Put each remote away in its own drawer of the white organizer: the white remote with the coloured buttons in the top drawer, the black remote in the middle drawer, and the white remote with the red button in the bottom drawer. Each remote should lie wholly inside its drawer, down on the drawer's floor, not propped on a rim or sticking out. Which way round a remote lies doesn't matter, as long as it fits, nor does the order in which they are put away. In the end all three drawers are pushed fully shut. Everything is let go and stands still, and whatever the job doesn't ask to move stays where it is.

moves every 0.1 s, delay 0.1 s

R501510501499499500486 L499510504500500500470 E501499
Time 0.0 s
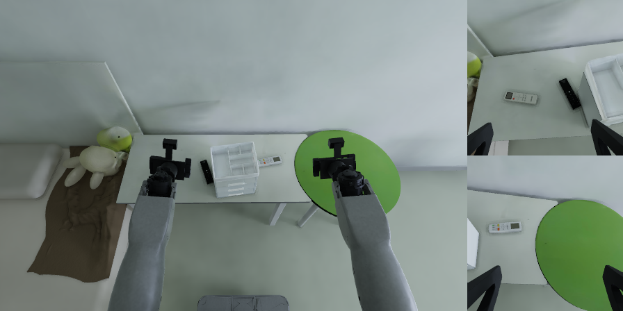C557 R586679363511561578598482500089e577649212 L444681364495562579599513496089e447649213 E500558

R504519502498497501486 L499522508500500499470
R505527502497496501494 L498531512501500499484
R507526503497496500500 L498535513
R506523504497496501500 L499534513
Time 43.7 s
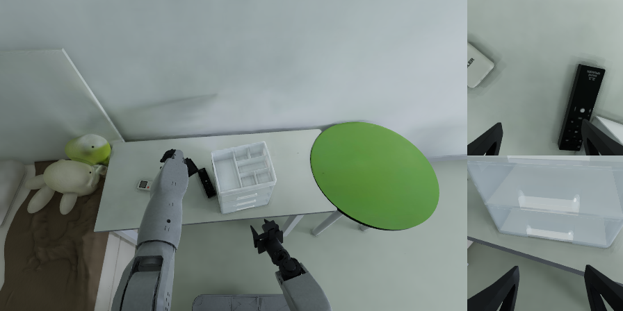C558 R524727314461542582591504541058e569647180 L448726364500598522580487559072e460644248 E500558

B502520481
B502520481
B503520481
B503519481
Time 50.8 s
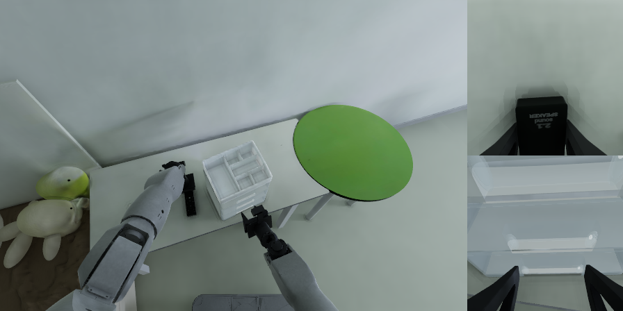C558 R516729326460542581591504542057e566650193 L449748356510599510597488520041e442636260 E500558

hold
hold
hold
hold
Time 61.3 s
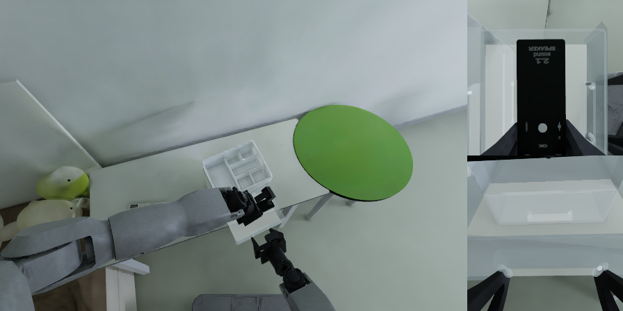C558 R526730304461543581591503542075e578645174 L520711319537591519544501410040e411622261 E500558

R500501500500500500515 L498529495
R500501500500500500515 L500526497e508504503
R500501500500500500515 L501514498e504500506
R500501500500500500515 L501510501
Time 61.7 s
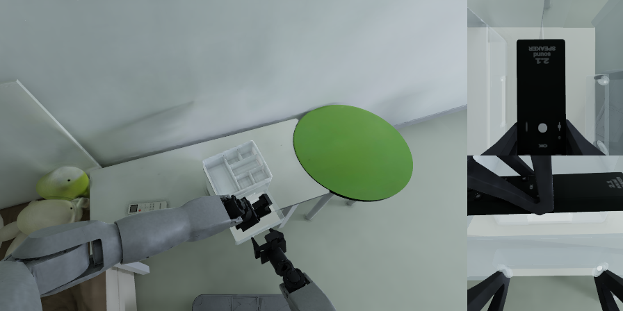C558 R526730304461543581591503542075e578645174 L519722316536591518544501410040e413624260 E500558

R500501500500500500515 L502508508
R500501501500500500515 L501510506
R500501500500500500515 L500510501
R500501500500500500515 L500508500
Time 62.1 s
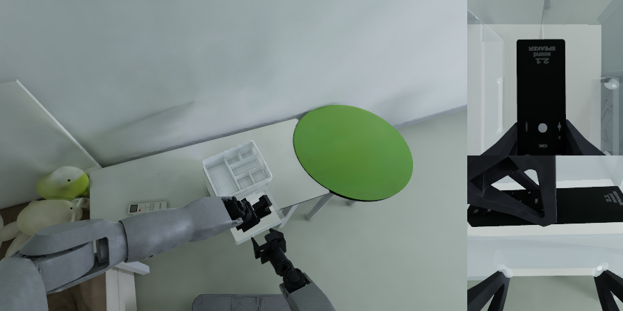C558 R526730304461543581591503542075e578645174 L519725318536591519544501410040e415625261 E500558

R500501500500500500515 L500506499
R500501500500500500515 L501505500
R500501500500500500515 L501507499
R500501500500500500515 L502509498
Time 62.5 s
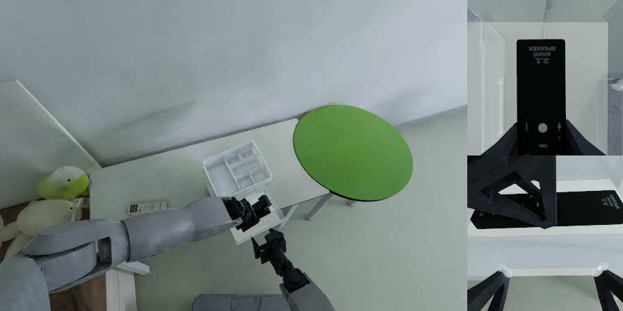C558 R526730304461543581591503542075e578645174 L520727318537591520544502410040e416625261 E500558

R500501500500500500515 L500507498
R500501500500500500515 L500504498
R500501500500500500515 L500502499
R500501500500500500515
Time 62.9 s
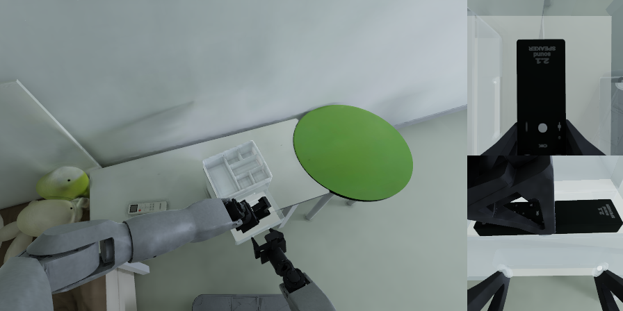C558 R526730304461543581591503542075e578645174 L519729317536591519544501410040e417626261 E500558

R500501500500500500515
R500501500500500500496 L500501499500500500514
L500501500500500500510
L500501500500500500507
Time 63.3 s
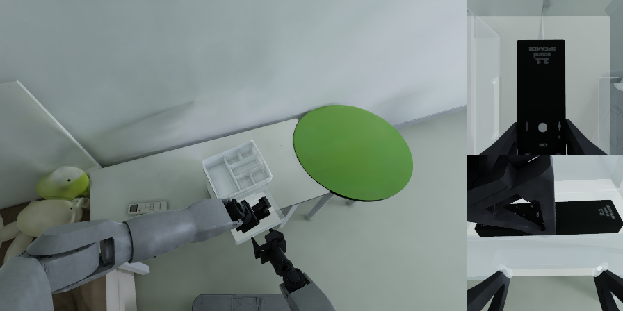C558 R526729304461543581591504542073e578645174 L519729317536591519544501410046e417626261 E500558

R501502500
R501502500
R501502500
R501502500 L500500500
R500502500 L499499500
R503501495 L499486500
R506501490 L499474500
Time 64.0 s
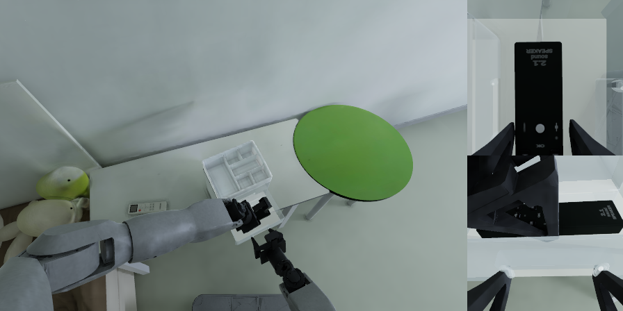C558 R526729304461543581591504542072e578645174 L521728317537591519543501410050e416625261 E500558

R504487494 L497457501
R502476498 L493447503
R498481508 L480463499500501501500
R495495513 L468485492500502501500
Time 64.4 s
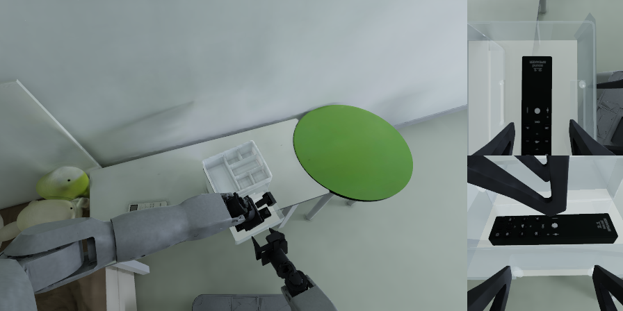C558 R526723302461542582591504542072e579644171 L521711315539590518543500410050e409622261 E500558

R495503516 L459501485499502503500
R492502520 L457507480499503503500
R490502523 L461506483499503502500e472483491
R488503525 L463504485500502502500
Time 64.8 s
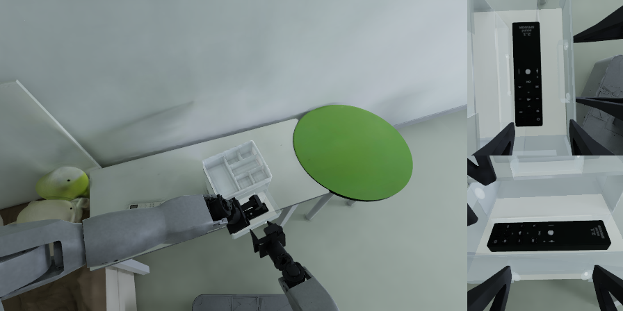C558 R524722309461542582591504541072e578646175 L507710310537592516539501408050e399615258 E500558

R492502518 L474502493
R492502517 L474501494500501501500
R491504519 L470503490500503501500
R488505522 L465504487500503501500
